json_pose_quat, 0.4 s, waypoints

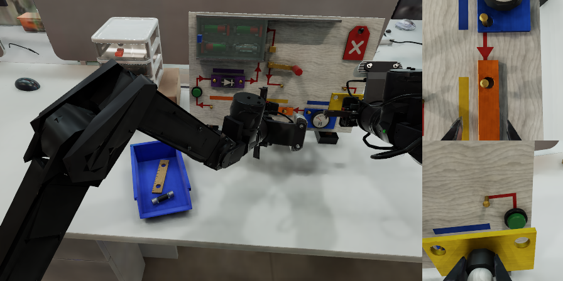R 469 -258 153, 92 -3 -39, -3 -100 1, 22. L 502 -94 98, 84 -50 -22, -25 1 -97, 35. Camera -30 33 483, 74 3 -67, 5 -100 1
{"right": {"position": [0.469, -0.258, 0.153], "rotation": [0.011, 0.833, -0.010, 0.553], "gripper": 0.022}, "left": {"position": [0.502, -0.094, 0.098], "rotation": [0.277, -0.427, 0.655, -0.559], "gripper": 0.035}}

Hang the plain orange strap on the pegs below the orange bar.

{"right": {"gripper": 0.011}, "left": {"position": [0.526, -0.094, 0.088], "rotation": [0.274, -0.428, 0.656, -0.558], "gripper": 0.036}}
